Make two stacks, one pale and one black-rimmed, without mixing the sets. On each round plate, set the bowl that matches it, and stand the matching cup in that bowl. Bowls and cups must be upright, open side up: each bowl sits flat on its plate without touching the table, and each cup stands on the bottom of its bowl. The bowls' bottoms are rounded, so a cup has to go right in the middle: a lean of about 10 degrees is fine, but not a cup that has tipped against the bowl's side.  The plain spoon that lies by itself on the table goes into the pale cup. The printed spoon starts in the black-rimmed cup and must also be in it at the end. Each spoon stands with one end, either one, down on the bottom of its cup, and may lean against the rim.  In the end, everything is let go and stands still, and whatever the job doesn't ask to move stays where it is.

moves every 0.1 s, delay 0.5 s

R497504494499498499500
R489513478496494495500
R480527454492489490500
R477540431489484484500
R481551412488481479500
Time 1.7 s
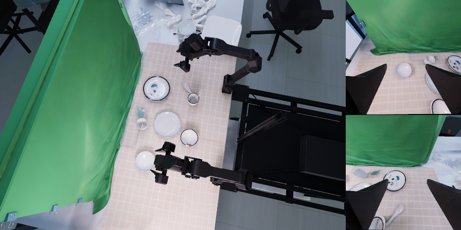C574 R499759409425565510515501599085 L473755265424563518522498598087

R492559398489480475500
R508564389491480472500
R525565389494480471500
R539563397498481472500
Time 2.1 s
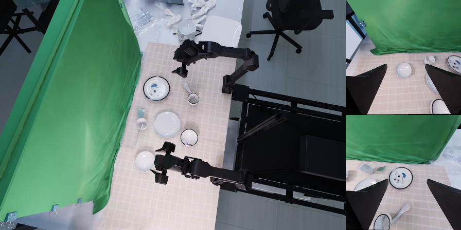C574 R493767397431572499505507600085 L473755265424563518522498598086

R548558411502484475500
R551550429504487479500
R544538450504490484500
R527522472503495490500
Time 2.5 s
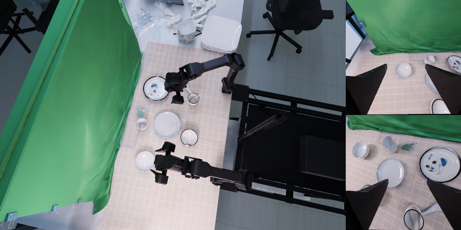C574 R493792356465590473483522596085 L473755265424563518522498598086

R511508489501498496500
R501500498
hold
hold
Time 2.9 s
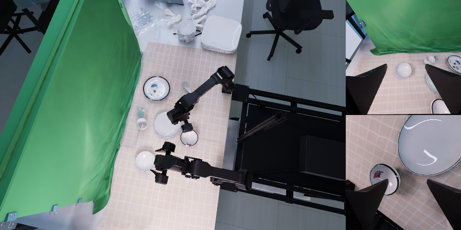C574 R512814323502596473471526592085 L473755265424563518522498598086

hold
hold
R500501499500500500460
R500502500500500500460
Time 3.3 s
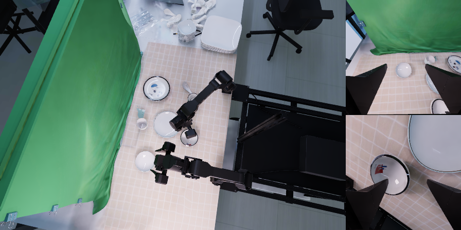C574 R517818319509596475470526592085 L473755265424563518522498598086

R500503500500500500464
R500505501500500500486
R500510499500500500506
R501513497
R500509498
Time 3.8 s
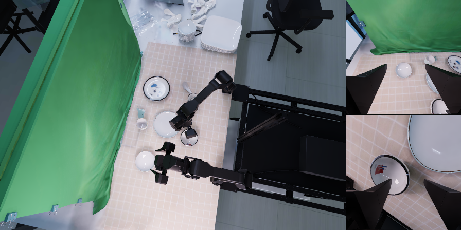C574 R517818319509596475470526592061 L473755265424563518522498598086

R500507498
R501506498
R501506499
R501504499
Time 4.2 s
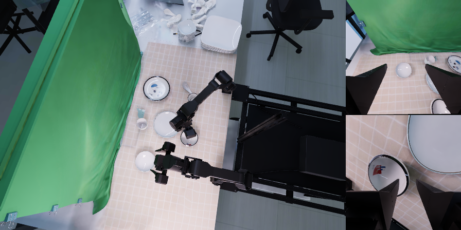C574 R517820319509596475470526592036 L473755265424563518522498598086

R500502499500500500464
R500501500500501500464
R500501500500501500479
R500501500500500500494
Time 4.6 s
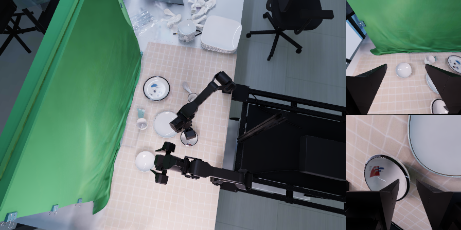C574 R517823318509596475470527591036 L473755265424563518522498598086

R500501500500500500494
R500501500500500500494
R500498500
R500495500
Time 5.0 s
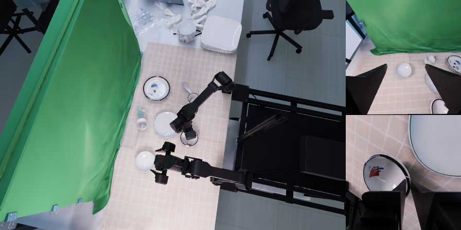C574 R518824317509596475470527592006 L473755265424563518522498598086

R500490500
R500486500
R499482499
R499482499
R500483500
R500484500
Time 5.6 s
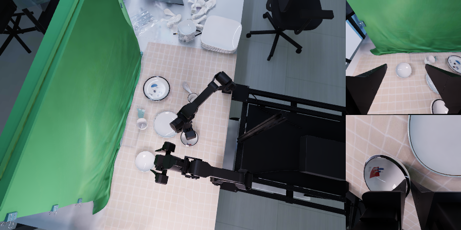C574 R518823318509596475470526592006 L473755265424563518522498598086

R500490500
R500496499
R499498499
hold
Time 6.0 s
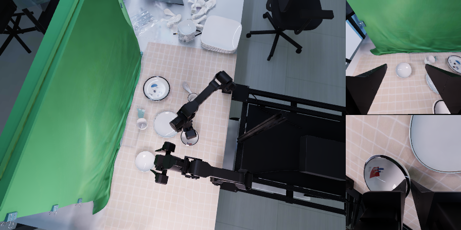C574 R518818318509597475470526592006 L473755265424563518522498598086

R500498499
hold
hold
R494499504500502500494
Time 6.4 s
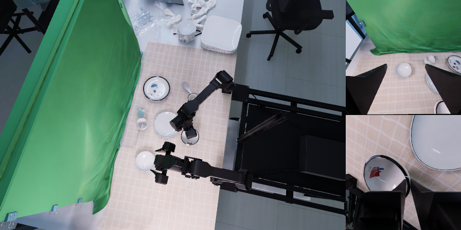C574 R518815318509596475470526592006 L473755265424563518522498598086

R481499515500508500494
R463499532500515501494
R449500550500522501494
R441500566499528501494
R440500581499532501494
R444500593499534502494
R453499601500534502494
R464499601500533502494
